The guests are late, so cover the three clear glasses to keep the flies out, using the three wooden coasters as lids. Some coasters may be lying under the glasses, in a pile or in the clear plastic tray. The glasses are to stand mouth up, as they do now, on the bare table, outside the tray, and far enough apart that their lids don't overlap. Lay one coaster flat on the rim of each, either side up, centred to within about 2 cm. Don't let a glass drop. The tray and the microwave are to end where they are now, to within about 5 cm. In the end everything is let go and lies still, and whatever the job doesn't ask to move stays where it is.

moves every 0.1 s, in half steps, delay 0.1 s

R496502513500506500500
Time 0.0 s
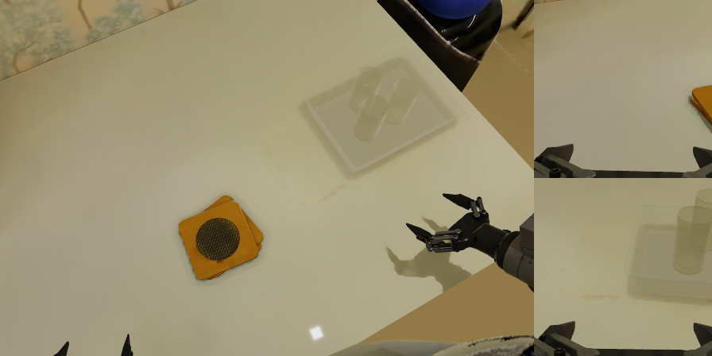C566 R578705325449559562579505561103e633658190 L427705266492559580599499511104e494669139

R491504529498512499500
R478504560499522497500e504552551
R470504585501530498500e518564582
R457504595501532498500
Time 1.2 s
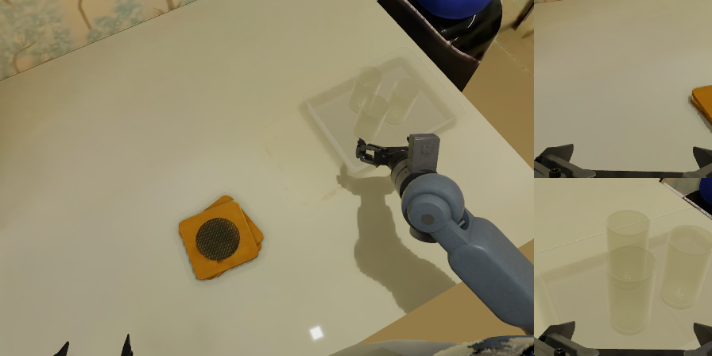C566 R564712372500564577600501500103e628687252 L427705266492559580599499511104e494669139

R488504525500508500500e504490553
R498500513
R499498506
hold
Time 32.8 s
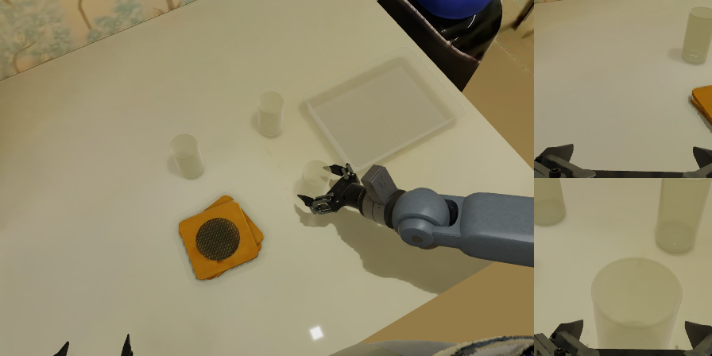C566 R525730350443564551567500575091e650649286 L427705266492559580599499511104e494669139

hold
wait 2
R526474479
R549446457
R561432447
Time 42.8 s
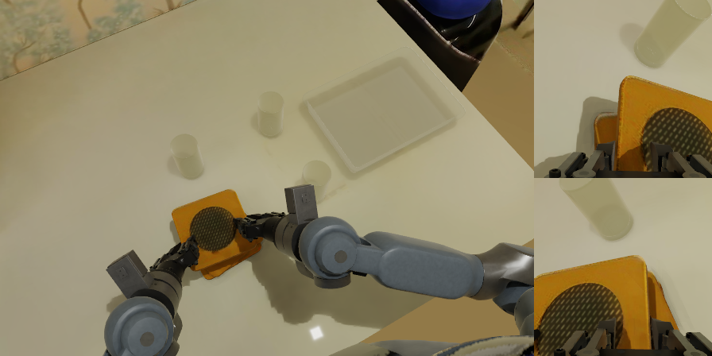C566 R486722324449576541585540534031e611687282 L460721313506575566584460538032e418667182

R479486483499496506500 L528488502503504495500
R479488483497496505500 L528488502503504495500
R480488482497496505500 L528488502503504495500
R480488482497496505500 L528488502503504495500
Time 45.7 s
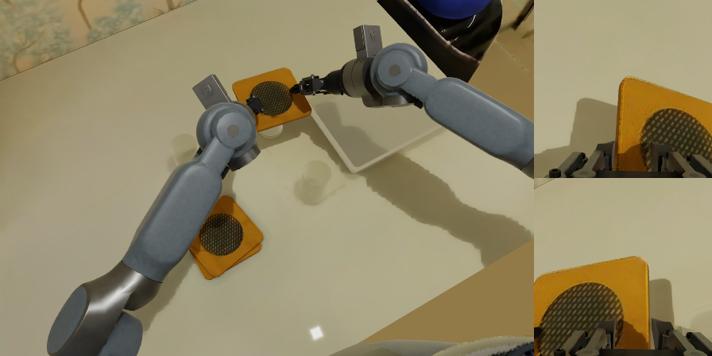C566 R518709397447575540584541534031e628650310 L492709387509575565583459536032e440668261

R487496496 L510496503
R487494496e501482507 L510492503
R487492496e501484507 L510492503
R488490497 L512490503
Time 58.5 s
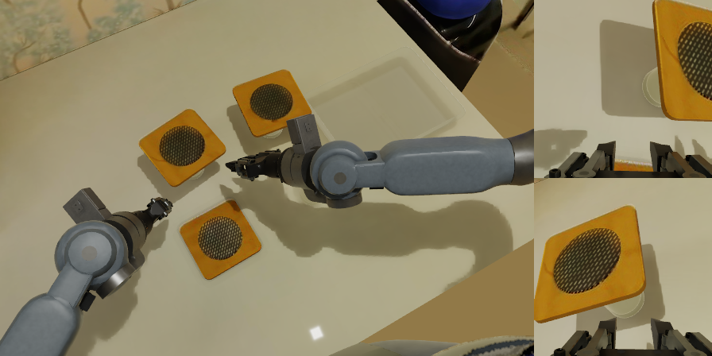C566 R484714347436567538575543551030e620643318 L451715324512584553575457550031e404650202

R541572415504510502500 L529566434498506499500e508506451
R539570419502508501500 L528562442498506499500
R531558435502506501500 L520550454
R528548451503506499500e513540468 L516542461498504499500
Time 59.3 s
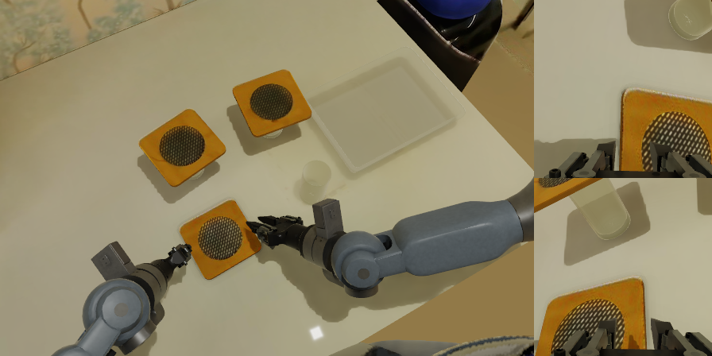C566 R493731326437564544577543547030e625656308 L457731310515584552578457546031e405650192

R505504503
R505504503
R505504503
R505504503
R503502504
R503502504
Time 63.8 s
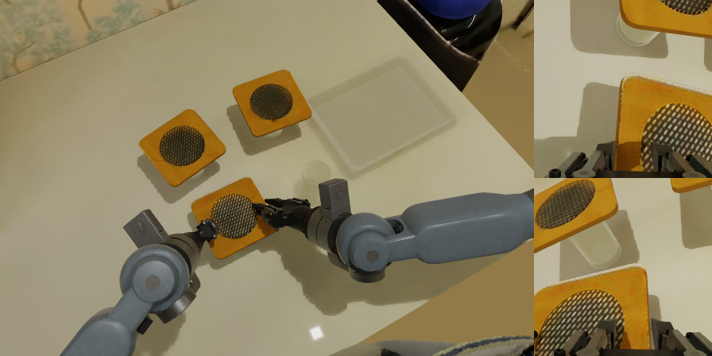C566 R500717335441565547580540544031e632650305 L475716321512585551578460548032e412664211

R549436519499494506500e567452461 L595442539504504495500
R551440518499496506500 L596446540504504495500
R552446516499494506500 L595448541502506496500
R551454518499494506500 L596458546502504496500
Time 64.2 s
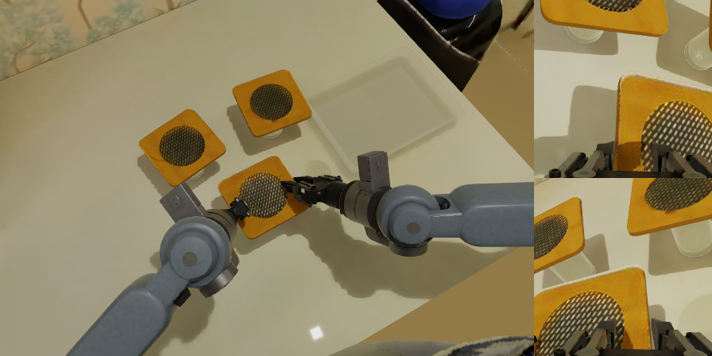C566 R517706344441565548580540544031e648636296 L493705329513585551579460547032e420669232

R554462521498494504500 L597468547503504495500e538488600
R555474520498492504500 L599482543e536478595
R556480522499494506500 L599484548
R551496518497494505500 L590498539
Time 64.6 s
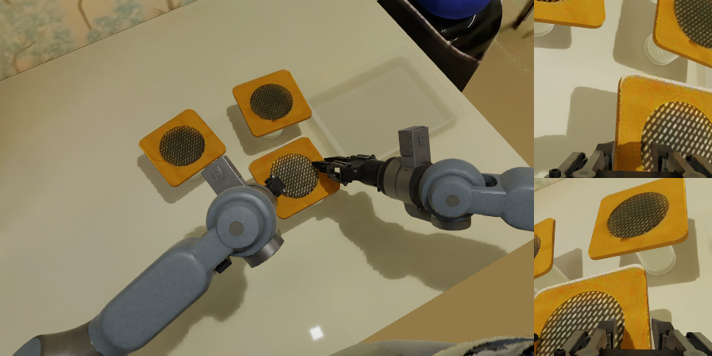C566 R532703352441565548581540544032e656625288 L507703337513585552578459547032e427668247

R542506514497494505500 L576508532
R517516502497494505500 L545514517e505472536
R502522492498496504500 L525516508e482462523
R487520485498496504500 L505510504
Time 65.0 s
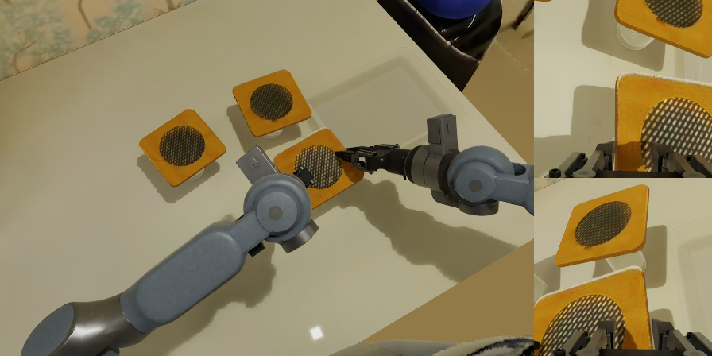C566 R540706356440564548580541545032e659620283 L516707341515584552578458546032e432667254

R487518485496496503500 L504512500
R486510487496496503500 L504506502
R487504489 L505504503e485470513
R486500489 L505500503e486468515
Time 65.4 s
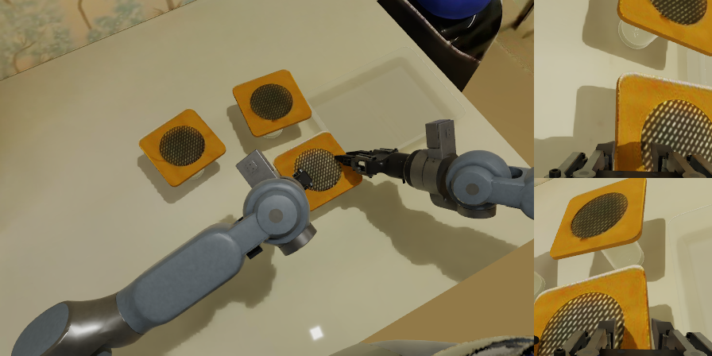C566 R541709356440565547580541544031e659621284 L516710340515584551578458546032e430665255

R484500488 L500494504
R486500489 L504494502
R487498489 L505494503
R489498490 L508494502
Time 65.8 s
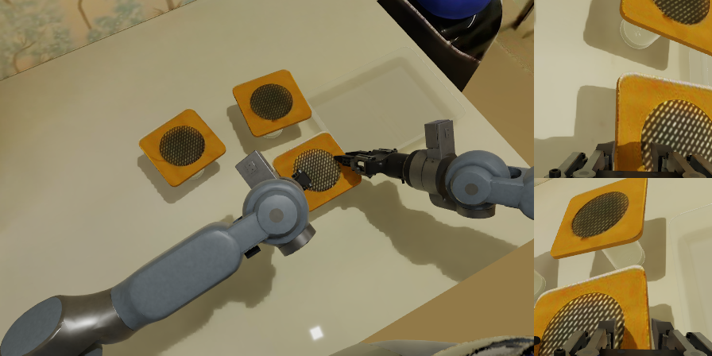C566 R540709356440565547579541545031e659621284 L516710340515584552579458546032e429662256

R489498490 L508494502
R489498490 L508494502
R489498490 L508494502
R495502493 L503498499
R498506495 L499502497
R503508499 L497502496
R505508503 L498504495e482474505
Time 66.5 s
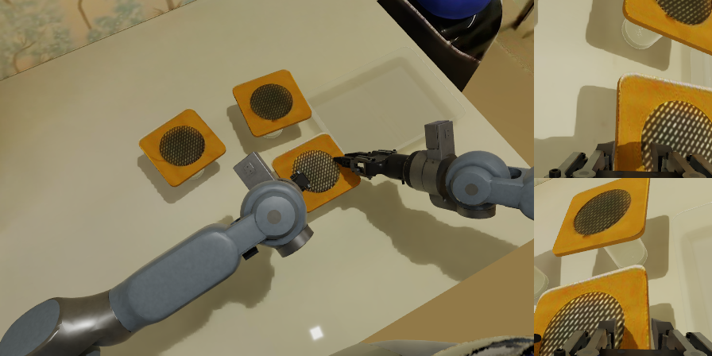C566 R540710355439564546578542545031e659621284 L515710340515584552578458546032e427661255

R512506508 L493502492e479468503
R517506510 L481500493
R528490516 L477486489
R533476518 L475472483
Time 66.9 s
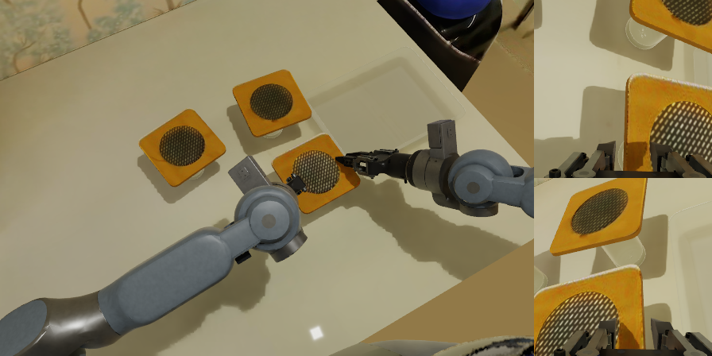C566 R543710355438565545578543546030e660618281 L512711338516584552578458545031e422657253

R556452503 L470450457e459460478
R578440482 L467442426e446450465
R583442471 L468440418
R575446469 L474444421
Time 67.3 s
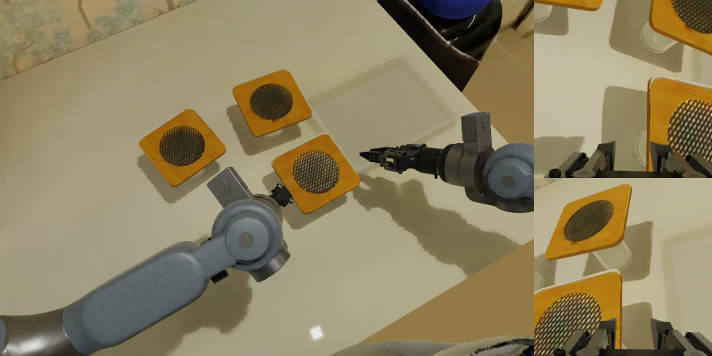C566 R556700353438564545578543546030e664607271 L505701326515584552578458546031e414650247

R560458476 L478452436
R551468482 L482462449e468452474
R532478489e496456471 L490476466e475450488
R522484495e494468484 L492482480
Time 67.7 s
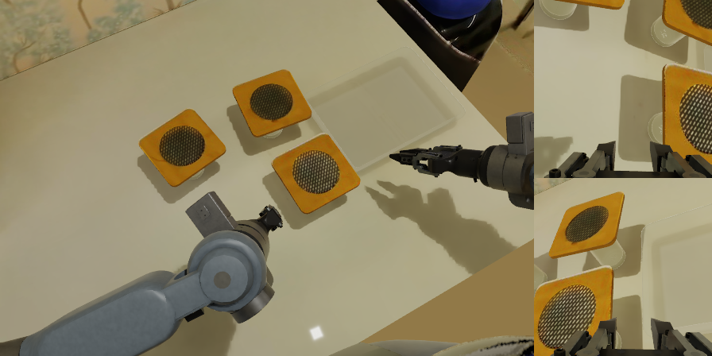C566 R567693349439564546578543545030e665595260 L501693316516584552578457545031e408644240

R509494495 L498492490
R504498500 L499496497
hold
R501498503
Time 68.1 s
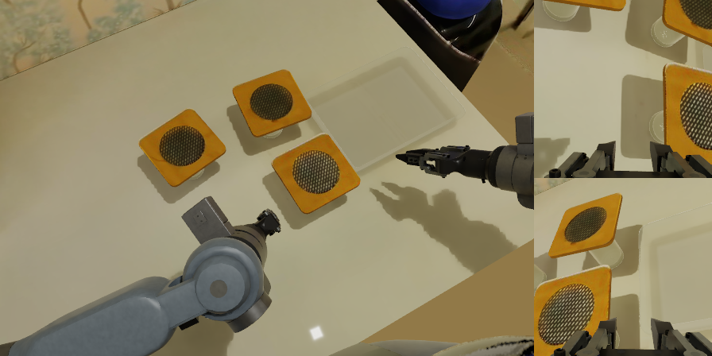C566 R568693348439565545578543546030e664592259 L500692314516584552578457545031e407641239

R501498503
hold
hold
hold
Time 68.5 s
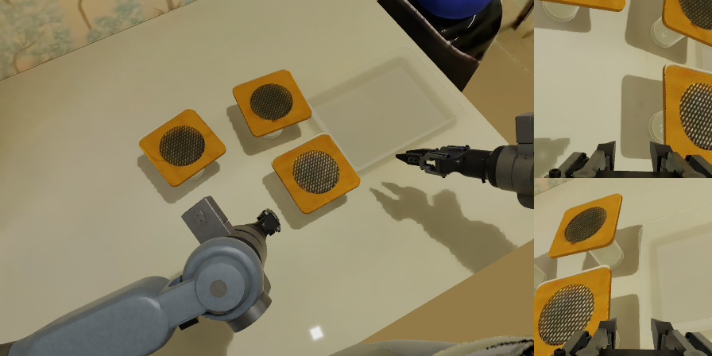C566 R568692348439564546578542546030e664592259 L500692314516584552578457545031e407641239

hold
hold
hold
hold
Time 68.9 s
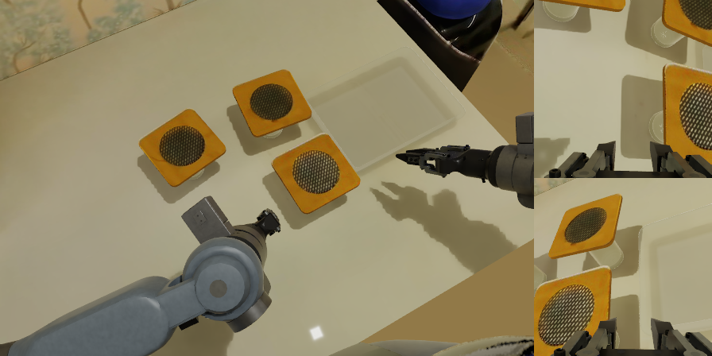C566 R568692348439564546578542546030e664592259 L500692314516584552578457545031e407641239

hold
hold
hold
hold
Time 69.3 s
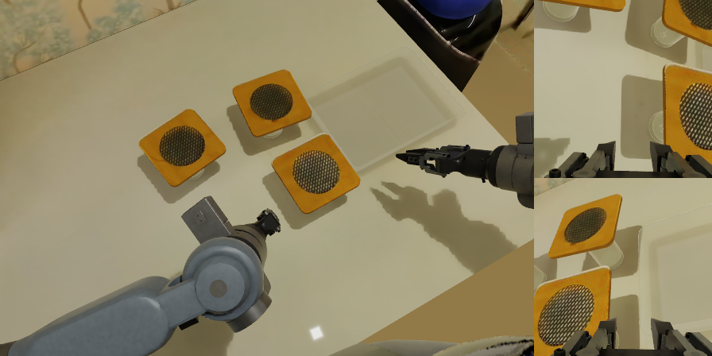C566 R568692348439564546578542545030e664592259 L500692314516584552578457545031e407641239

done
